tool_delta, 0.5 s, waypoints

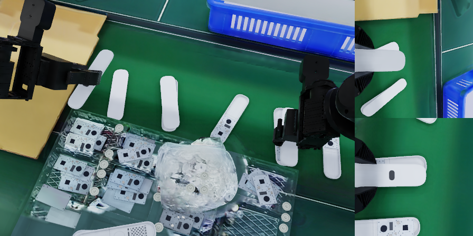R 253 758 403, 4 97 25, 99 0 -17, 36. L -189 654 513, 46 73 51, 85 -18 -50, 36. Camera 762, 0 85 52, 100 0 0

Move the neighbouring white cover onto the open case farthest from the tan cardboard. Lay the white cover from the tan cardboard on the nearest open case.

R505498487501500500490 L520548526496505499490
